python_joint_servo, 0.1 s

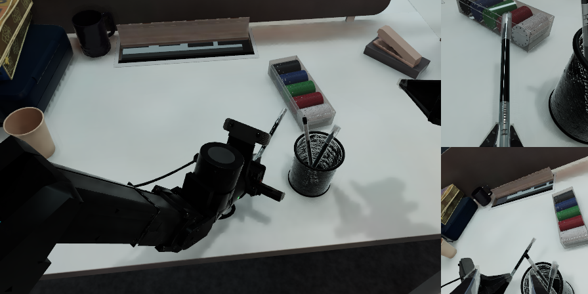R joints -11 43 49 -27 -36 20, 280 -255 289, 85 42 -31, 22 -82 -53, 37. L joints -50 112 53 36 -10 -6, 354 -77 64, 70 -58 -41, -62 -78 5, 7. Camera -31 35 605, 61 -8 -79, -12 -99 0
right.servo_j([-0.195, 0.754, 0.849, -0.468, -0.621, 0.341])
right.gripper.move(0.037)
left.servo_j([-0.876, 1.947, 0.926, 0.622, -0.169, -0.103])
left.gripper.move(0.007)

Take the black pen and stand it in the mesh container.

right.gripper.move(0.036)
left.servo_j([-0.868, 1.953, 0.929, 0.867, -0.058, -0.057])
left.gripper.move(0.000)
